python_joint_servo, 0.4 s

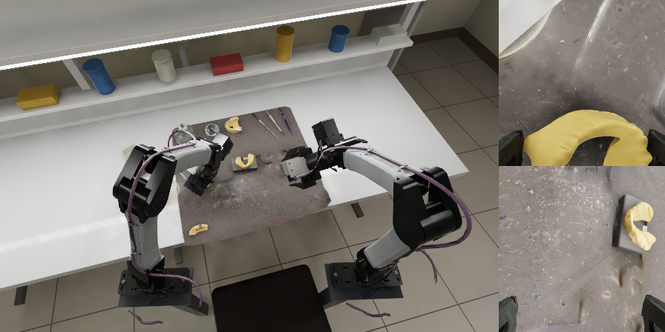R joints 19 91 57 -31 -33 -89, 303 -108 131, 15 63 -76, 87 28 41, 76. L joints -29 114 71 -49 -23 -91, 330 201 39, 16 35 -92, 88 -47 -2, 73. Camera -146 23 908, 52 0 -85, -3 -100 -1
right.servo_j([0.327, 1.587, 0.999, -0.548, -0.582, -1.550])
right.gripper.move(0.076)
left.servo_j([-0.506, 1.994, 1.243, -0.852, -0.398, -1.592])
left.gripper.move(0.073)

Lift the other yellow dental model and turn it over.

right.servo_j([0.276, 1.455, 0.786, -0.246, -0.783, -1.732])
right.gripper.move(0.077)
left.servo_j([-0.507, 1.917, 1.411, -1.075, -0.048, -1.577])
left.gripper.move(0.058)
